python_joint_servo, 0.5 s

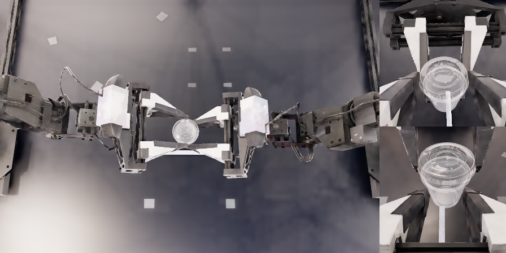R joints -2 12 51 -1 -46 -1, 10 -1 118, 0 96 -28, 100 0 1, 31. L joints 1 1 51 2 -32 -1, 11 14 155, 0 -94 -34, -100 0 -1, 45. Camera -171 -6 814, 28 1 -96, 1 -100 -1
right.servo_j([-0.028, 0.203, 0.886, -0.011, -0.806, -0.014])
right.gripper.move(0.031)
left.servo_j([0.020, 0.014, 0.890, 0.040, -0.565, -0.019])
left.gripper.move(0.045)

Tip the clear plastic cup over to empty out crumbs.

right.gripper.move(0.024)
left.servo_j([0.016, 0.056, 0.900, 0.028, -0.619, -0.009])
left.gripper.move(0.041)
